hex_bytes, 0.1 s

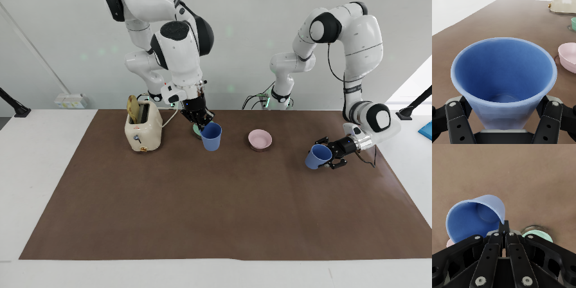R -52 534 463, 13 99 -3, -90 13 41, 3. L 441 702 427, -90 36 -26, -28 0 96, 73. Camera 788, 1 81 59, 100 -1 0

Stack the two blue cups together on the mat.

7EC7C3806800800800FFD8458218AE7B47FC821A0D
